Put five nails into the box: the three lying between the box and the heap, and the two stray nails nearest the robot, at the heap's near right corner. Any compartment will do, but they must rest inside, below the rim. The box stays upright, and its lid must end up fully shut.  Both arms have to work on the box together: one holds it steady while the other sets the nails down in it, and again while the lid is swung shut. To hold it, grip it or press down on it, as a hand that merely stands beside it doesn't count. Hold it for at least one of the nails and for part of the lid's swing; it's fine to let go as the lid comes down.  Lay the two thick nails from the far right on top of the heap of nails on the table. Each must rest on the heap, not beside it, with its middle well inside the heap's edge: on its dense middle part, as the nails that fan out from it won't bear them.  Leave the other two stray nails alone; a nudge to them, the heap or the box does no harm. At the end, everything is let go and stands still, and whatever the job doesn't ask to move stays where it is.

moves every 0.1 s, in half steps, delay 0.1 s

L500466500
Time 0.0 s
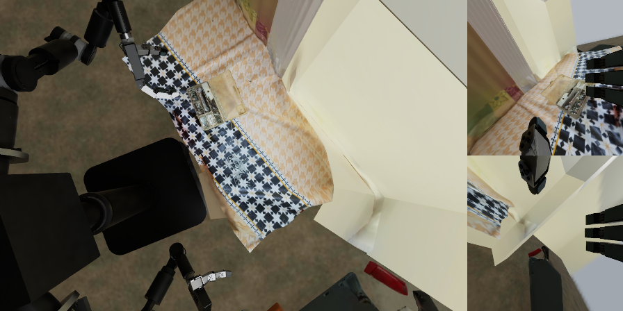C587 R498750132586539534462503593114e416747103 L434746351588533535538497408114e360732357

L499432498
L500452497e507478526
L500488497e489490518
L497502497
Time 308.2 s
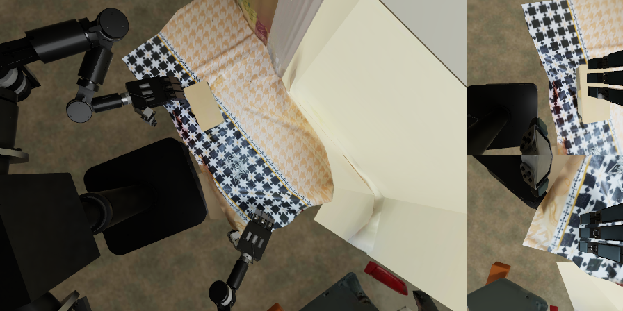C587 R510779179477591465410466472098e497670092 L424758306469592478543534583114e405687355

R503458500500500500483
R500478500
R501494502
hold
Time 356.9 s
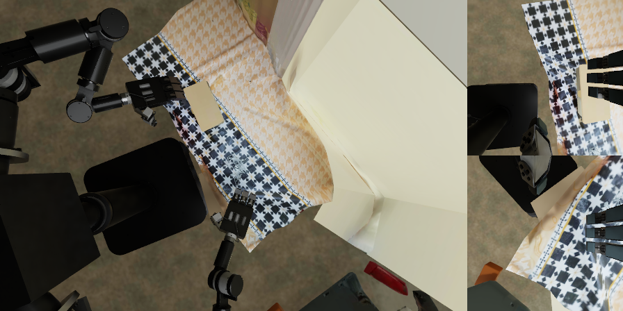C587 R494777199480590461415464461114e488698088 L424758306469592478543534583114e405687355

R518486508502508496500e502500506
R507494502e501500502
hold
hold
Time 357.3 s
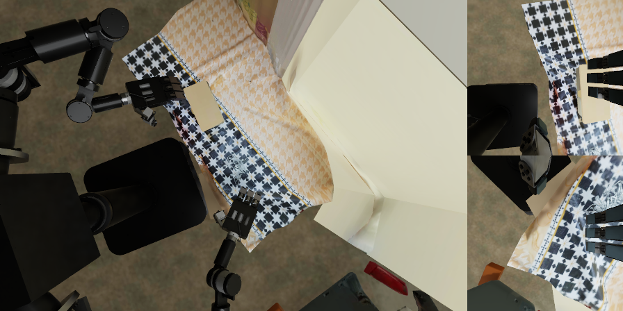C587 R496775200480591463413466464114e489699090 L424758306469592478543534583114e405687355

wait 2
R493510498500504500500
R488520495500506500500
R485524492500506500500
R485524492500506500500
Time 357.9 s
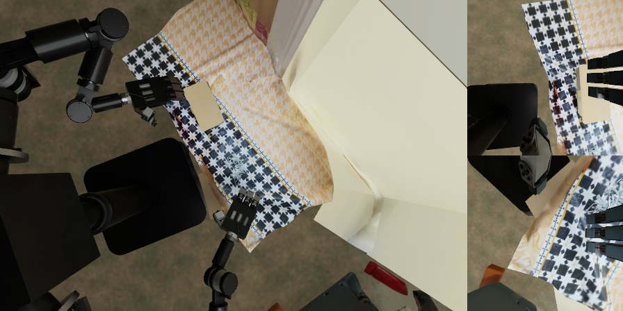C587 R495778200479591464412466466114e487701089 L424758306469592478543534583114e405687355

R488524492499508498500
R485524492499508498500
R486522493500506500500
R493518495
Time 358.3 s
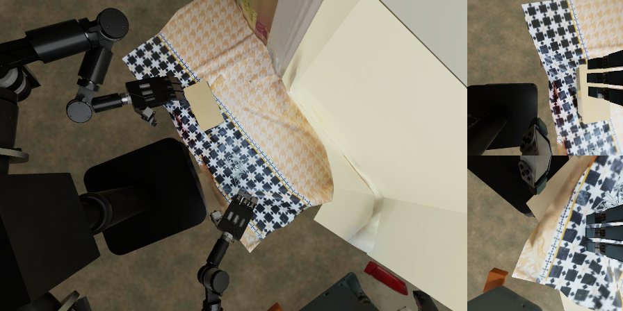C587 R491783198477591465410466472114e484706089 L424758306469592478543534583114e405687355

R497516497
R497512500
R497512500
R497512500
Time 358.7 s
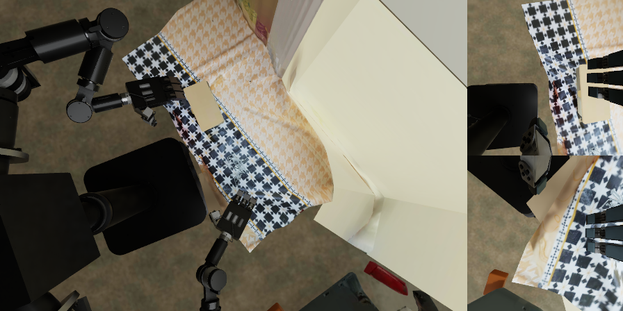C587 R491785198477591465410466472114e483708089 L424758306469592478543534583114e405687355

R498514501
R498508501
hold
R508500491
